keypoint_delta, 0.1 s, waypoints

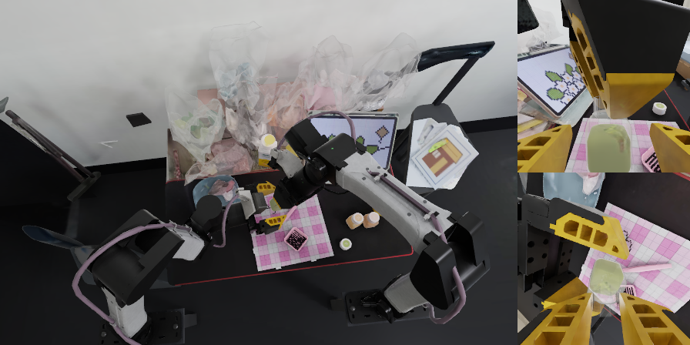R 54 737 241, -42 90 -11, 73 41 55, 22. L 37 765 238, 96 6 27, 27 0 -96, 68. Camera 882, -1 92 39, 100 1 0

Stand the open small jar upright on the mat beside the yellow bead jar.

R512499501506504504492496494 L488502497501498493500498502
